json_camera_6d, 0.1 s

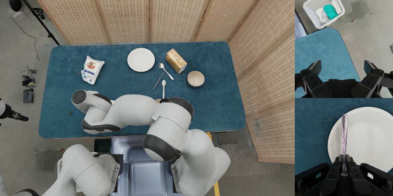R -312 99 1045, -2 32 95, 100 9 -1, 6. L -709 104 922, -1 33 94, -94 -32 10, 85. Camera 1107, 1 -32 -95
{"right": {"position": [-0.312, 0.099, 1.045], "rotation": [0.091, -0.944, 0.319, 0.996, 0.094, -0.006], "gripper": 0.006}, "left": {"position": [-0.709, 0.104, 0.922], "rotation": [-0.332, 0.890, -0.313, -0.943, -0.317, 0.100], "gripper": 0.085}}

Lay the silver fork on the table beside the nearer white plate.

{"right": {"position": [-0.360, 0.102, 1.051], "rotation": [0.056, -0.944, 0.326, 0.998, 0.055, -0.010], "gripper": 0.000}, "left": {"position": [-0.709, 0.104, 0.922], "rotation": [-0.333, 0.889, -0.314, -0.943, -0.317, 0.100], "gripper": 0.085}}
